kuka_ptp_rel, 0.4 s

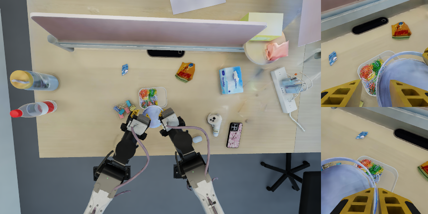R joints 24 82 58 -14 -4 -4, 380 -49 197, 69 39 -61, 49 -87 0, 3. L joints -27 80 57 -13 -2 1, 375 44 211, 74 -35 -57, -44 -90 -3, 31. Camera 459 1 762, -10 -6 -99, 1 -100 6

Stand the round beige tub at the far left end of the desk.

R: GRIP(0.0)
L: PTP_REL {A1 -0.04, A2 0.64, A3 0.01, A4 0.66, A5 -0.01, A6 -0.12}
L: GRIP(30.4)
